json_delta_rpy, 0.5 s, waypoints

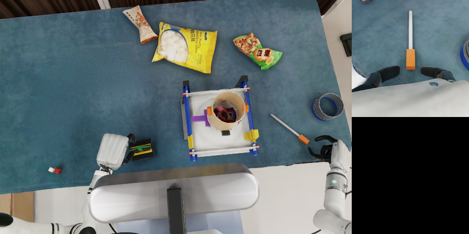R 291 -519 31, 55 51 -67, 68 -73 0, 33, tips 1 98 121, -13 127 147, -18 69 92, -34 75 80, -50 77 69. L 342 122 120, 10 -52 -85, 92 -27 27, 29, tips -1 97 119, 17 124 146, 21 69 88, 37 74 78, 53 78 69. Camera 199 -6 1119, 22 -3 -97, -11 -99 0

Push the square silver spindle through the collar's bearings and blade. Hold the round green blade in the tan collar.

{"right": {"position": {"x": 0.1, "y": -0.2, "z": 0.2}, "rotation": {"roll": 0.0, "pitch": 0.2, "yaw": 0.2}, "grip": 0.29, "thumb": {"thumb_x": 0.0, "thumb_y": -0.1, "thumb_z": 0.2}, "index": {"index_x": 0.0, "index_y": 0.2, "index_z": 0.0}}, "left": {"position": {"x": 0.2, "y": 3.1, "z": -6.9}, "rotation": {"roll": -12.5, "pitch": 12.9, "yaw": 9.7}, "grip": 0.27, "middle": {"middle_x": 0.0, "middle_y": 0.0, "middle_z": -0.1}}}
